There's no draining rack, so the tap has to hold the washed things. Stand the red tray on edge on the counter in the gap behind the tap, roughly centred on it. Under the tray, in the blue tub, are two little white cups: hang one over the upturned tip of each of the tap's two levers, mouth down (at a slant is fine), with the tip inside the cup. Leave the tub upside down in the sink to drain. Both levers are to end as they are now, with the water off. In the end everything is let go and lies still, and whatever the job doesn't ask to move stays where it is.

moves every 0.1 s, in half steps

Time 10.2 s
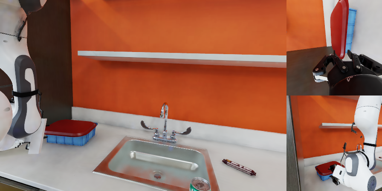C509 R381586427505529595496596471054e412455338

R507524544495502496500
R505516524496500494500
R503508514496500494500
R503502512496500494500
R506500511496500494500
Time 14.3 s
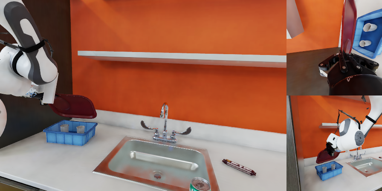C509 R385541442505532595499595468008e414442306

R504478502
R504480502
R503478503
R503478503
R499480502
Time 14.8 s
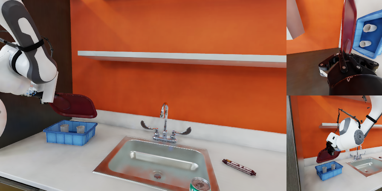C509 R386539442507532595498595468008e414442305

R499488502
R497494501
hold
R497504501
R497504501
R497504501
R496504500
R496504500
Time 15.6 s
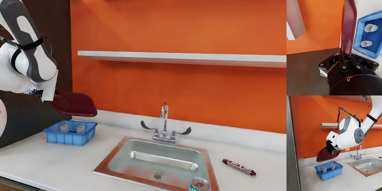C509 R386538442507531595498595469008e414441304

R497504501
R499504502
R501504503
R499504502
hold
hold
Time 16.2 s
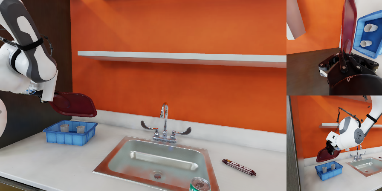C509 R386538442507532595498595468008e414441304

hold
hold
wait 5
R524498519496502498492
R549498538493506497492
R588498568485510496492
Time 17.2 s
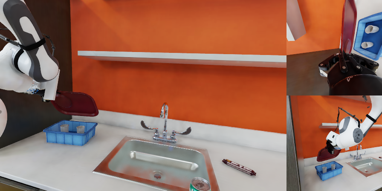C509 R389537445509532594499595468008e415442306

R615502591476514496492
R634508608468514499492
R640514615466512503492
R639524617463508510492
R637532616463504515492
